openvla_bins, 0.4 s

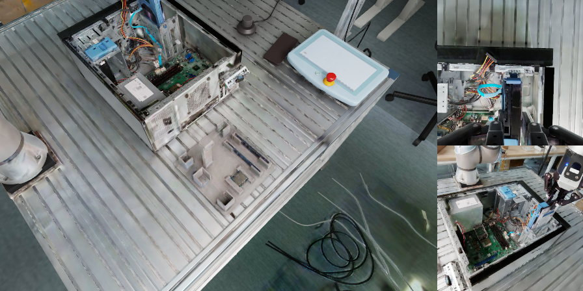R -212 -476 808, 0 46 89, 73 -61 31, 24. Camera 763, 0 -46 -89

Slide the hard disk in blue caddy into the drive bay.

128 137 145 128 128 128 0
